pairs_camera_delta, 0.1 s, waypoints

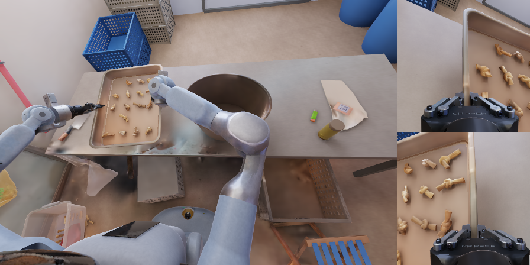R -208 -164 878, -26 -1 97, 96 4 26, 12. L -546 -149 913, 34 -30 89, 87 -26 -42, 11. Camera 1380, -12 -44 -89

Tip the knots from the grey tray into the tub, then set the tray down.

R: position x=+38 y=-54 z=-61 rotation rx=-0.8 ry=+0.6 rz=-0.2 grip=-12 | L: position x=+38 y=-63 z=-69 rotation rx=-0.6 ry=+0.4 rz=-0.2 grip=-11
